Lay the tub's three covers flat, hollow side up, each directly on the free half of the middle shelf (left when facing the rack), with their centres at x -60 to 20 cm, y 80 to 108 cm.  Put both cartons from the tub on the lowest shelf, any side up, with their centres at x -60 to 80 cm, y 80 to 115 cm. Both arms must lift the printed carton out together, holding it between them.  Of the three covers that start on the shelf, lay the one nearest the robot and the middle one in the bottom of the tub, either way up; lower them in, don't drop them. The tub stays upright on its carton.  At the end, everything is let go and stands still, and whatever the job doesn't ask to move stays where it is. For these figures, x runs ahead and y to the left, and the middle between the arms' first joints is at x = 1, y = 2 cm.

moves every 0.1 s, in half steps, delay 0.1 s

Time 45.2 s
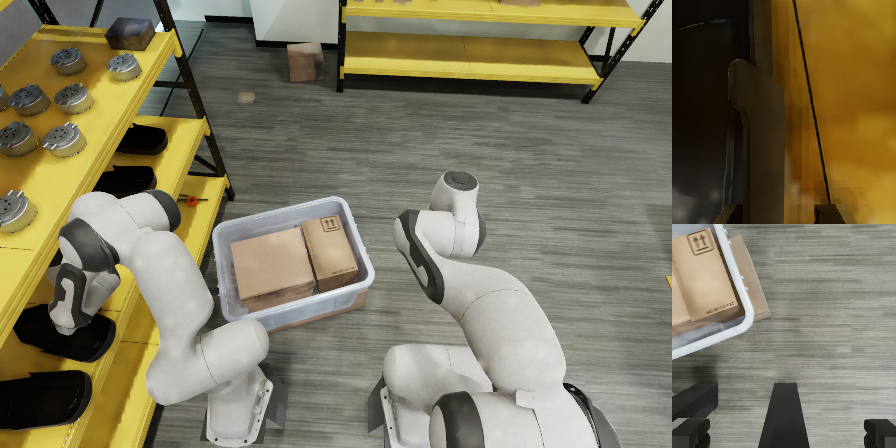C557 R567714365501600499600499495078e559627251 L312782341488597480524522595029e398651341

hold
hold
hold
L506484502501502511500
L507466506505506524500
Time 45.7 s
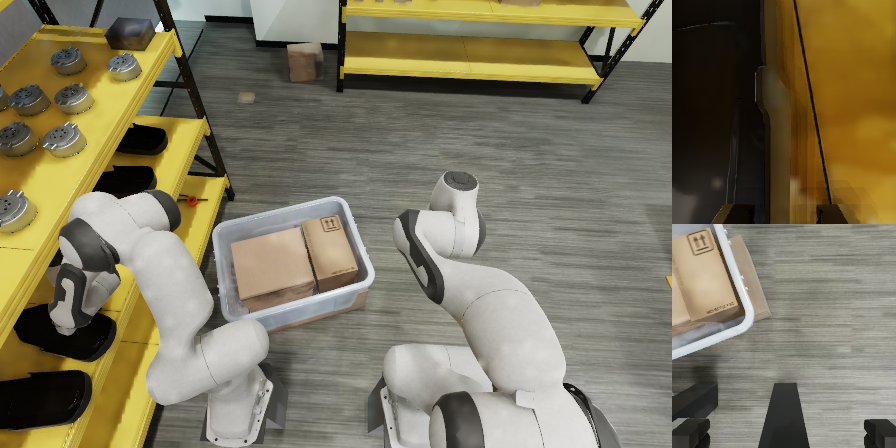C557 R567714365501600499600499495078e559627251 L312782341487597480524522595031e398651342

L514452508507508533500
L525442507509508534500
L532444505509504528500
L532446505511502520500
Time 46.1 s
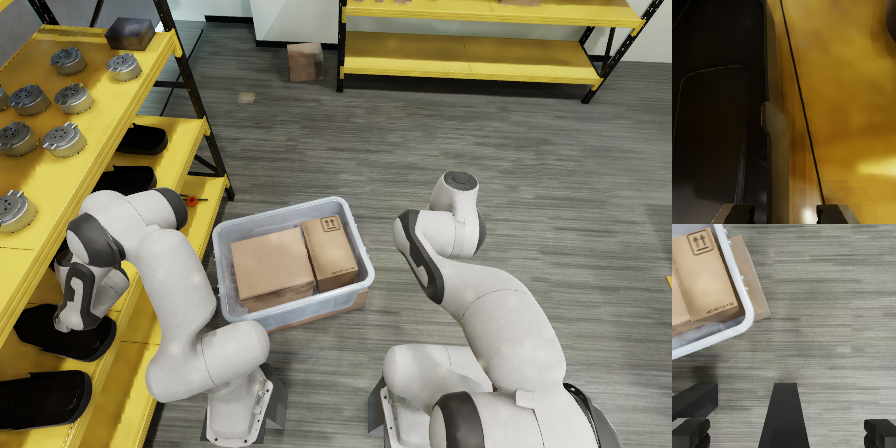C557 R567714365501600499600499495078e559627251 L310778343469594483525525593031e401650343

R486520521499496502500 L548454508511502512500
R470542539499494504500 L563460514509504505500
R451568561496490505500 L595470547511512505500
R436588575495486509500 L622478580512520508500
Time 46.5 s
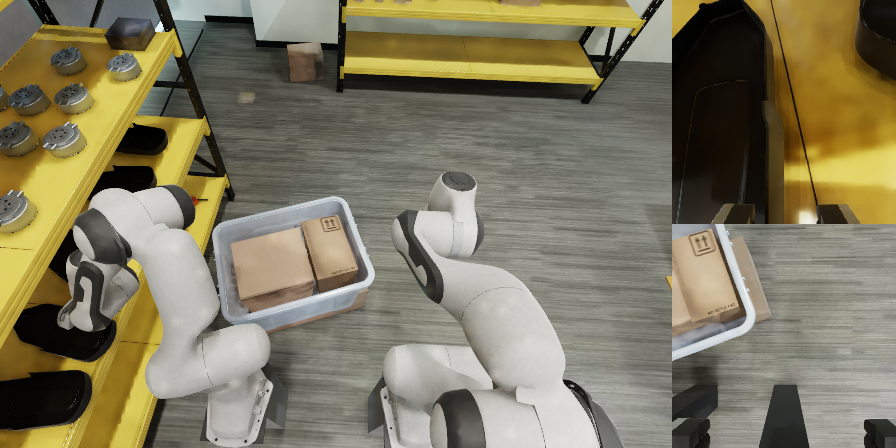C557 R564716367501600500600499497078e560626255 L315774345460590487527526593031e408648344

R432594576493488508500 L641490608514526510500
R437592573491488508500 L649502623514530510500
R442580569494488507500 L646510626514532508500
R446572563496490507500 L639514624512532508500
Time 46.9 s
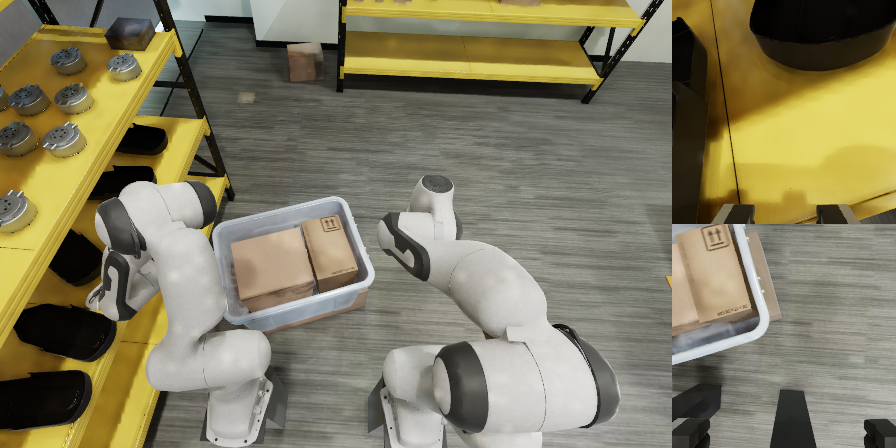C557 R556728374499600498600501502078e561622269 L331774361452588497539524589031e417646347

R446566557496490505500 L629518621512530508500
R447564551498490506500 L623522620510530509500
R447564547498490506490 L621530619510530509505
R447564545498490506490 L621538619510530509505
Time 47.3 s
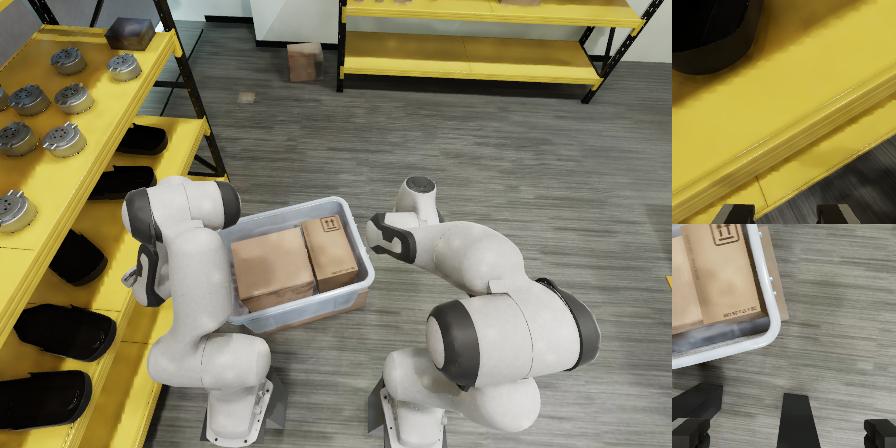C557 R550737379498600497600502507075e560620283 L351776381449585511554521581031e428648351

R446568542498490506490 L619544620510530507510
R444570542498490506500 L618546622511530505508
R440576541500488506488 L619550619510530501510
R438582540501488504500 L624552616511528497506
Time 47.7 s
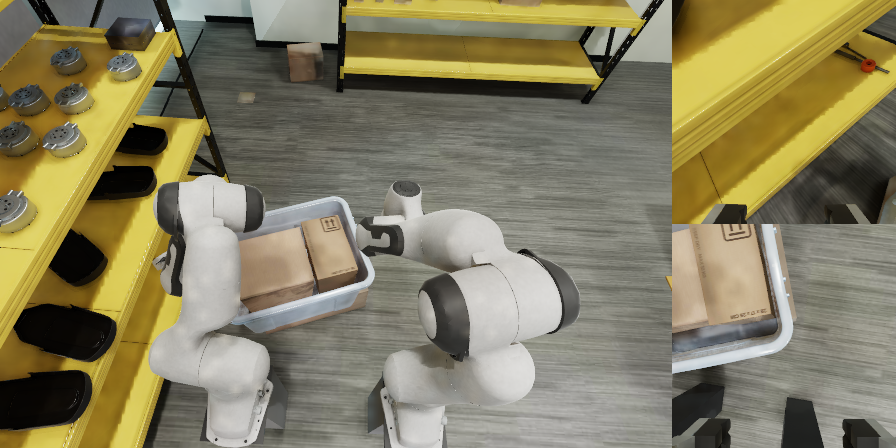C557 R543746383497600496599503511057e558621294 L370781399450583524567520571039e438654356

R432590538501488504489 L632558604510526488509
R429598537501488504500 L639560595509526482507
R423608536501488504489 L646564578508524471510
R417614534501488502500 L651564567507524462507
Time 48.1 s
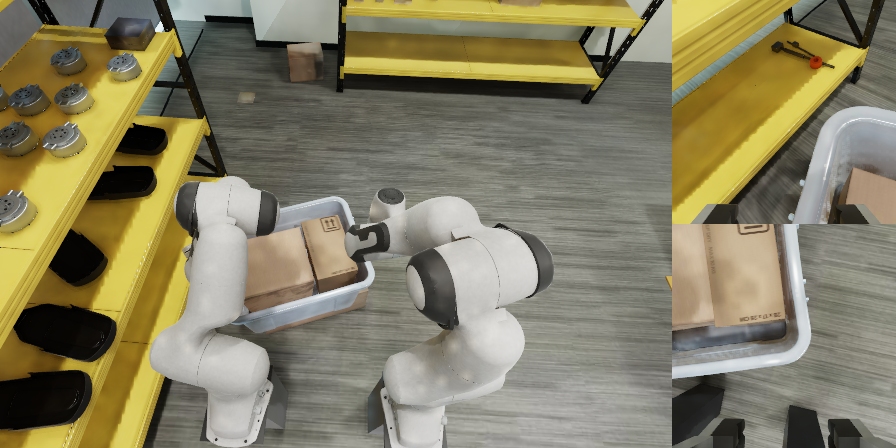C557 R534757385497600497598504518042e555624307 L391790413458584534578514561048e443660360

R414622529501488502489 L653562553503520453510
R413628527502490501500 L651558547501518448507e424514511
R414630523502490499489 L652548549498516449510e424516509
R417630521502490499500 L656544552494514450507
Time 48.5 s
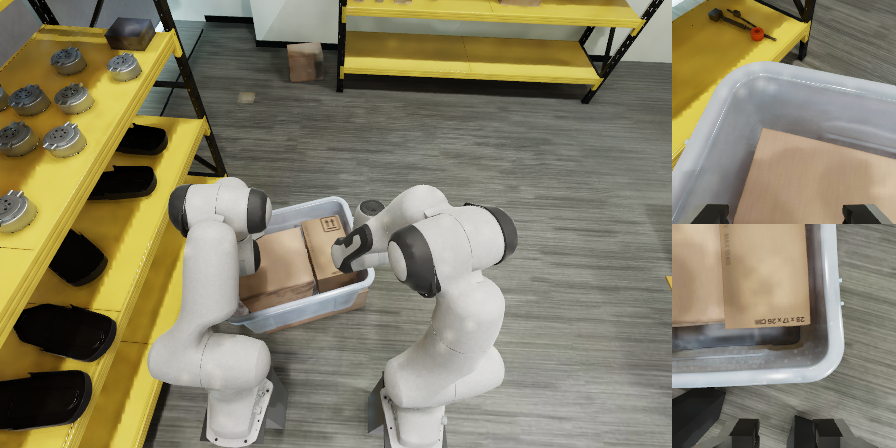C557 R523772386496600497597505524027e550631323 L416800420482590539586495550057e438663362

R425624520503490497489 L659534568492514458510
R434618518505492497500 L661524585490516462506
R444608519505494497489 L651514605491516472509
R451598517505494497500 L645508618492516479507
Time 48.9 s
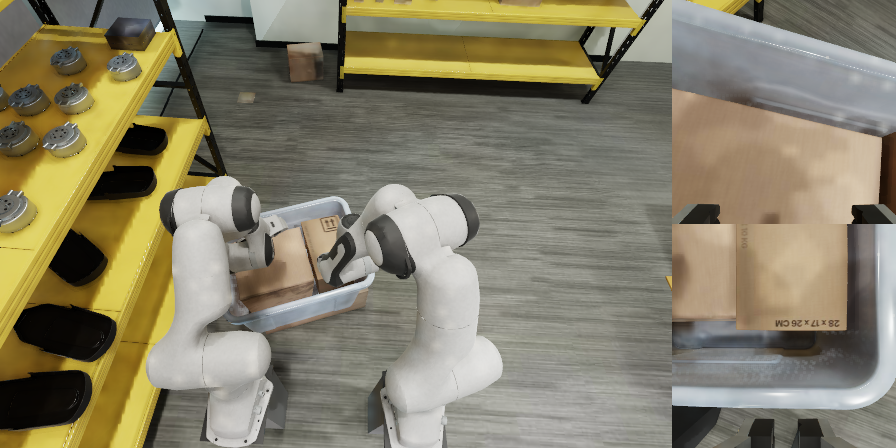C557 R512788386496600497595504530012e541641336 L440805428504594535587479544066e433667364

R456592516505494497494 L635506629491518487510
R460586515507496498500 L633506635493518494507
R463584514507496498496 L628512640494518498506
R465584513507496498500 L623518642495516503500
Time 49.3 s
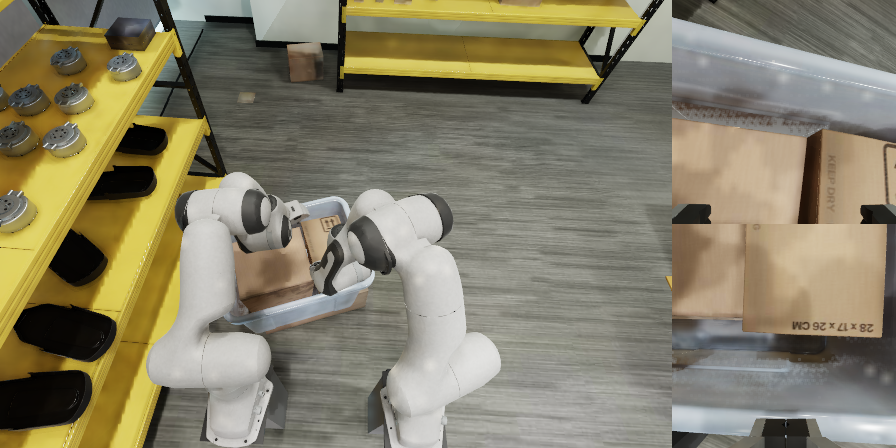C557 R506800385497600498594503533000e534651342 L461806444514594530589475537075e439673366

R469582512505496497500 L606532635496516505500
R473580513505498497500 L591542629498514508500
R480572517 L566554607498510508500
R484566518 L546560591500508508500
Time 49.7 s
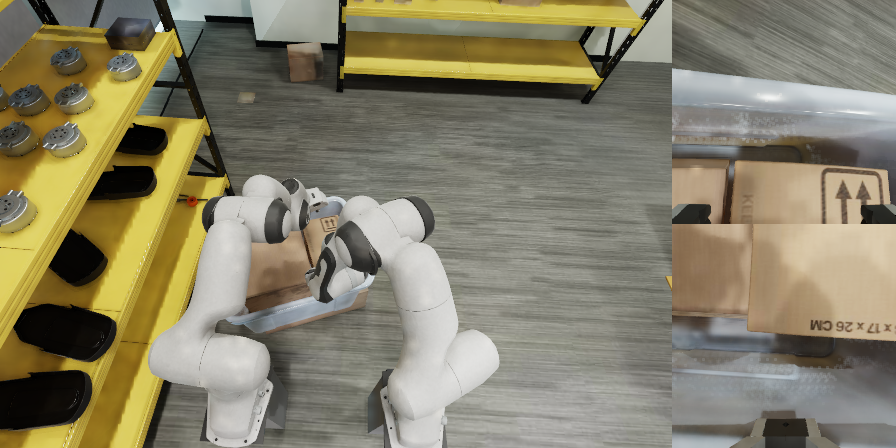C557 R501811384499600499594502535000e528660346 L479810462516595525592477530075e450687369

R489556517 L526560568500506506500
R491548518 L514556552502504507500
R493536517 L503534538
R493526517 L500512529
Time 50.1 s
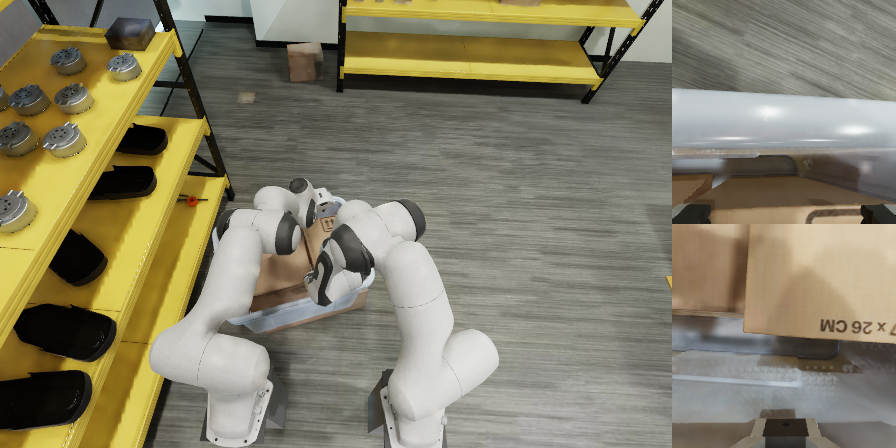C557 R501816384499600499594502535000e526664348 L482820468516596525593478528075e453699370

R494518515 L501492525
R494514515 L502480521
R496514513 L501478519
R496514513 L500478515
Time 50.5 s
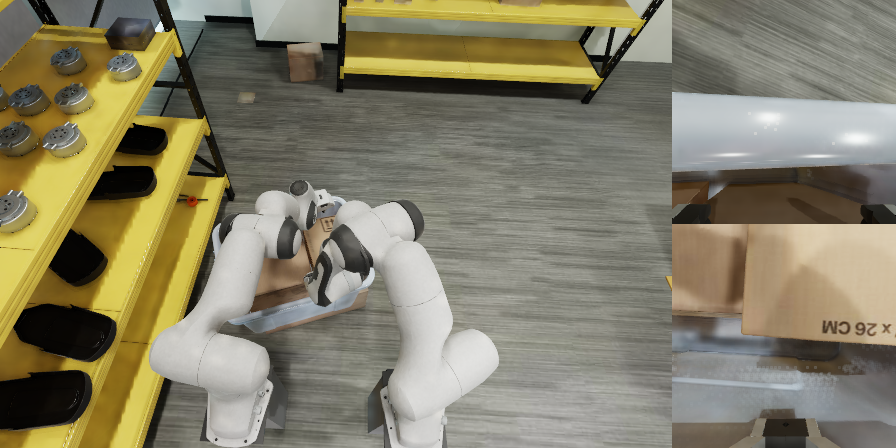C557 R500817385499600499594502535000e525666349 L483822470515596525593478528075e453704370

R497514512 L499482510
R498512508 L498488506
R497508503 L500492500
L499496498
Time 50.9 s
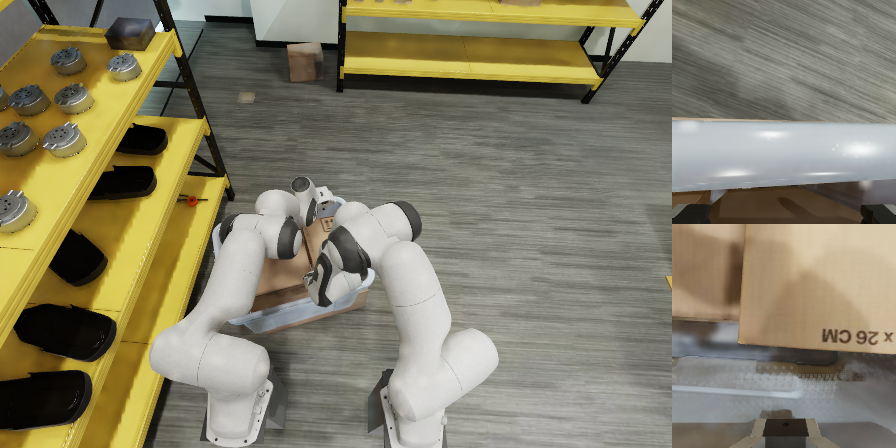C557 R500819386499600501594501534000e524668349 L483821471514596526594479528075e453704370

L499496496
R500496500 L499496496
R502494501 L499496496
R502494501 L499496496
R502494499 L499498496
R501494498 L499498496
R501494498 L499498496
R501494498 L499500496
